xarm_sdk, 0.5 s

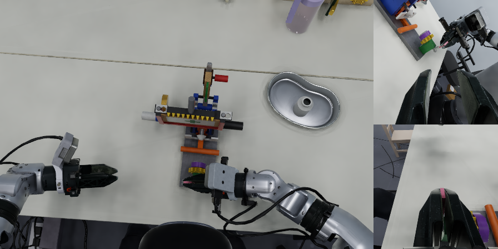R 196 6 84, 5 94 -34, 100 -5 0, 4. L 200 158 116, 14 -98 -17, -56 -22 80, 30. Camera 68 2 925, 29 1 -96, 5 -100 0
right.set_servo_cartesian([196.4, 6.2, 84.4, -179.3, -70.2, 86.4])
right.set_gripper_position(39)
left.set_servo_cartesian([200.3, 158.4, 115.5, 101.8, -35.5, 1.1])
left.set_gripper_position(307)

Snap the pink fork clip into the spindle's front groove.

right.set_servo_cartesian([195.6, 4.0, 77.6, -179.4, -69.4, 86.3])
right.set_gripper_position(0)
left.set_servo_cartesian([200.0, 158.4, 115.6, 101.7, -35.5, 1.1])
left.set_gripper_position(309)
